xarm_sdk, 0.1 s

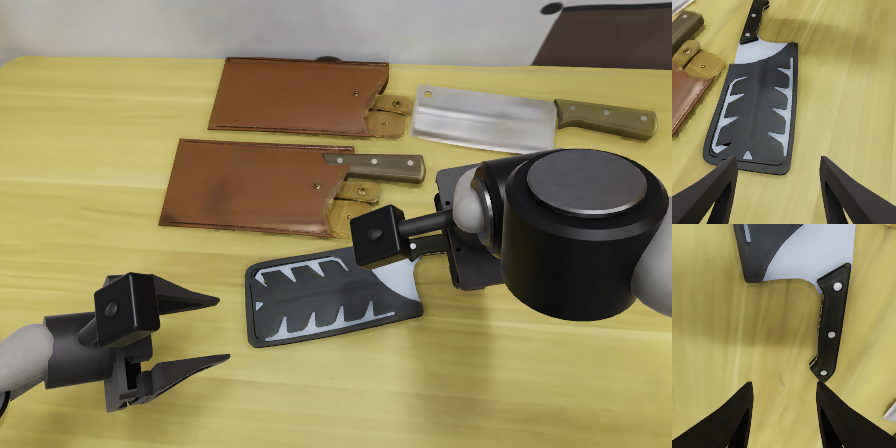R 412 -51 100, 2 -9 -100, 98 20 0, 39. L 325 194 90, 28 -79 -55, -94 -33 0, 52. Camera 252 55 552, 38 6 -92, 7 -100 -3
right.set_servo_cartesian([411.6, -50.6, 100.1, 179.8, 5.3, 101.4])
right.set_gripper_position(371)
left.set_servo_cartesian([324.9, 194.0, 90.3, 179.9, -56.8, -70.5])
left.set_gripper_position(487)

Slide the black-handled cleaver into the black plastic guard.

finish()
